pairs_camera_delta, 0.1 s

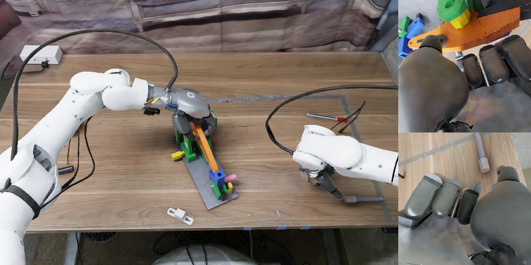R 389 167 879, 84 50 21, 8 27 -96, 35, tips -44 -139 236, -42 -185 236, -14 -141 137, 7 -140 130, 21 -146 122. L 7 12 897, 13 67 73, 81 -49 31, 13, tips -55 159 216, -56 179 216, -25 149 131, -6 151 126, 10 156 118. Camera 877, 0 -57 -82

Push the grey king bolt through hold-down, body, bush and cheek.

R: position x=+0 y=+2 z=-1 grip=+2 thumb thumb_x=+0 thumb_y=+0 thumb_z=+0 index index_x=+0 index_y=+0 index_z=+0 middle middle_x=+0 middle_y=+0 middle_z=+0 ring ring_x=+0 ring_y=+0 ring_z=+0 | L: rotation rx=+0.1 ry=+0.0 rz=+0.0 grip=-13 thumb thumb_x=+0 thumb_y=-1 thumb_z=+0 index index_x=+0 index_y=+1 index_z=+0
